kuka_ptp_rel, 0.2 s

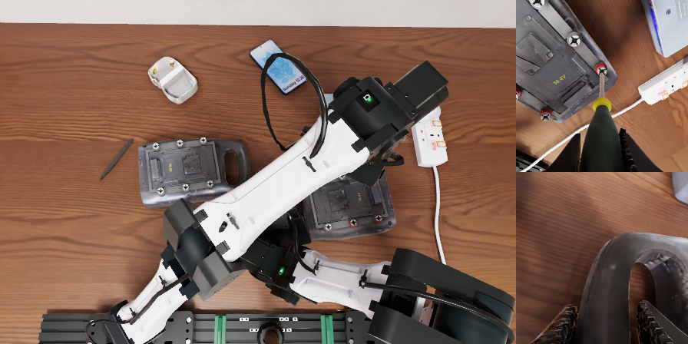R joints 66 101 37 -5 49 36, 244 -35 38, 79 -12 -61, 14 -92 36, 34. L joints -55 131 141 -80 4 -114, 288 -166 216, 15 -30 -94, 84 -47 28, 20. Camera 64 34 792, 33 -1 -94, 0 -100 1

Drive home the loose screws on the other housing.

R: GRIP(0.4)
L: PTP_REL {A1 -0.09, A2 1.01, A3 0.97, A4 -0.56, A5 -0.19, A6 -0.04}
L: GRIP(0.0)
